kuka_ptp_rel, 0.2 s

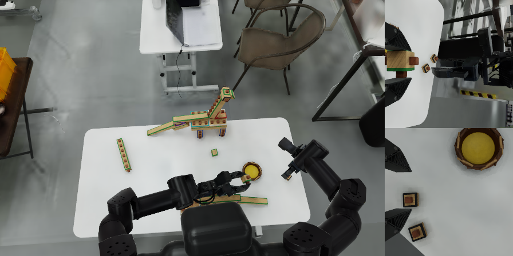R joints -45 -54 66 -68 -25 49 44, 407 -458 87, -1 7 -100, 64 -77 -6, 59. L joints -43 21 -89 -86 40 6 -1, 352 -217 195, 23 -87 -43, -97 -26 1, 42. Camera 7 38 1464, 45 -2 -89, -7 -100 -1

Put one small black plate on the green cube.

R: PTP_REL {A1 -0.41, A2 0.27, A3 1.19, A4 0.97, A5 1.75, A6 -1.23, A7 0.38}
R: GRIP(57.7)
L: GRIP(0.0)
